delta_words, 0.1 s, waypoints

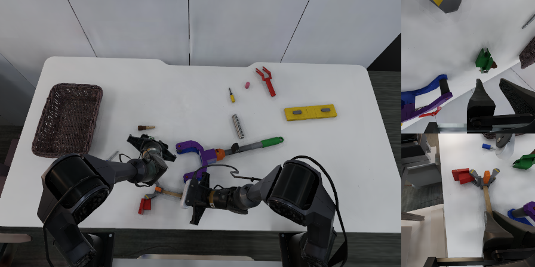R -29 878 162, -69 71 16, 24 1 97, 9. L -145 831 343, -15 73 67, -86 -43 27, 43. Camera 903, 2 91 41, 100 -3 0

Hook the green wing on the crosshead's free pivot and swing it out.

R right 0 tipaway 0 close 9 L left 2 down 14 away 15 tipright 1 open 1
